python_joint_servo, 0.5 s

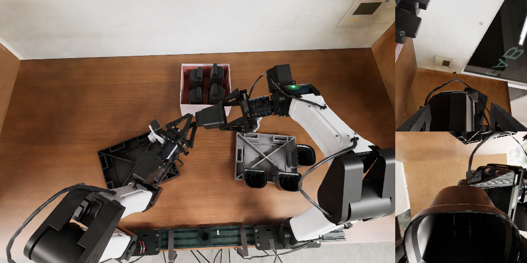R joints 5 104 76 -47 -74 109, 341 -56 223, -4 96 -27, -100 -2 8, 76. L joints -30 92 17 78 6 -103, 334 36 206, 81 -58 5, 11 22 97, 49. Camera 66 22 794, 37 -1 -93, -4 -100 -1
right.servo_j([0.093, 1.813, 1.323, -0.828, -1.286, 1.907])
right.gripper.move(0.076)
left.servo_j([-0.523, 1.613, 0.301, 1.359, 0.104, -1.805])
left.gripper.move(0.049)

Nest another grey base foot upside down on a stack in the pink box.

right.servo_j([0.094, 1.770, 1.278, -0.805, -1.320, 1.968])
right.gripper.move(0.069)
left.servo_j([-0.531, 1.614, 0.313, 1.366, 0.069, -1.814])
left.gripper.move(0.050)
